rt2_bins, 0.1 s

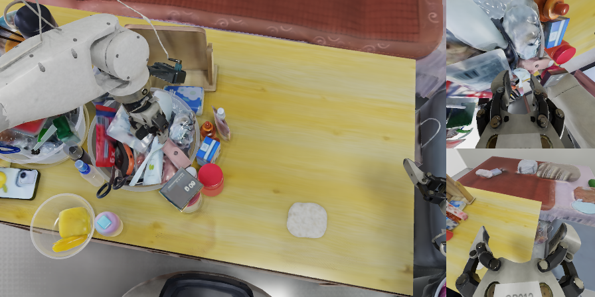R 456 -342 237, 92 26 -29, 28 -96 1, 126. L 442 194 124, -21 -20 -96, -36 -89 27, 39. Camera 172 2 890, 33 6 -94, 17 -98 0

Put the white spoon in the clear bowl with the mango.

0 128 128 128 128 128 128 0 128 128 126 128 128 128 176
